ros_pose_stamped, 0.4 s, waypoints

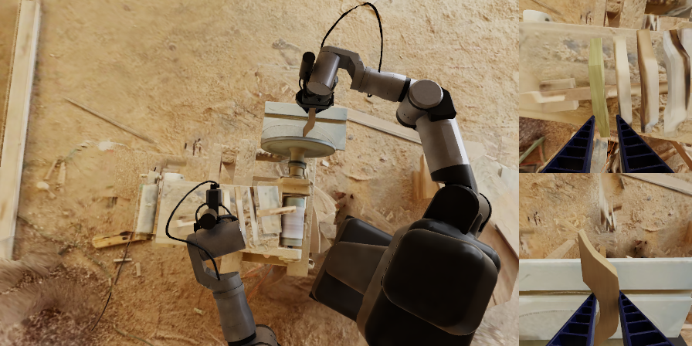R 422 -407 -17, -1 0 -100, -92 -39 1, 27. L 513 84 105, 17 -15 -97, -86 -51 -7, 29. Camera 397 48 1172, 7 -15 -99, -89 -46 0
right_pose: {position: {x: 0.4220, y: -0.4069, z: -0.0172}, orientation: {x: 0.835, y: -0.550, z: -0.002, w: 0.002}}
right_gripper: {position: 0.0271}
left_pose: {position: {x: 0.5126, y: 0.0839, z: 0.1054}, orientation: {x: 0.861, y: -0.496, z: 0.113, w: 0.022}}
left_gripper: {position: 0.0290}

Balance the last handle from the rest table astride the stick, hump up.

right_pose: {position: {x: 0.4269, y: -0.4088, z: 0.0511}, orientation: {x: 0.785, y: -0.618, z: -0.030, w: -0.037}}
right_gripper: {position: 0.0002}
left_pose: {position: {x: 0.4889, y: 0.0026, z: 0.1308}, orientation: {x: 0.728, y: -0.638, z: 0.234, w: -0.095}}
left_gripper: {position: 0.0285}
